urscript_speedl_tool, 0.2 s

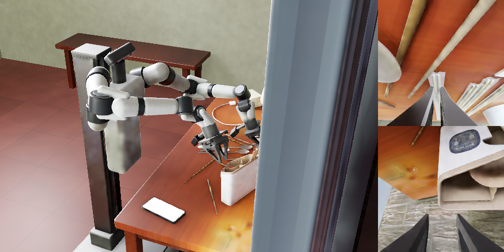R 121 938 1445, 38 85 -36, 70 -1 71, 30. L 325 1120 1856, 41 91 -7, 20 -1 98, 7. Base. Camera 1133, 0 49 87, 100 0 0

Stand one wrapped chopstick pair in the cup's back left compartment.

speedl(in_tool([0.000, 0.000, 0.000, 0.00, 0.00, 0.00]), a=5) # right
rq_move(170) # right
speedl(in_tool([-0.002, 0.000, 0.000, 0.00, -0.01, -0.02]), a=5) # left
rq_move(255) # left
set_base([0.000, 0.000, 0.00])
